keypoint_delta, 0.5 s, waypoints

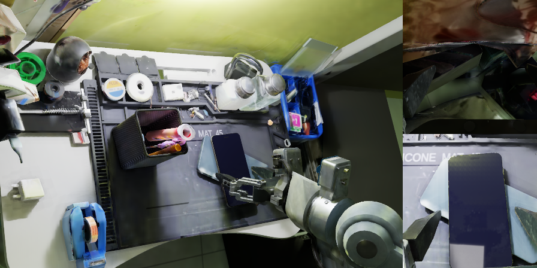R 511 677 216, -14 87 48, 96 1 27, 89. L -403 524 204, 19 82 54, 95 -1 -32, 101. Camera 697, 51 80 33, 84 -54 0

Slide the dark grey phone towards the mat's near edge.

R500500501504500502495500500
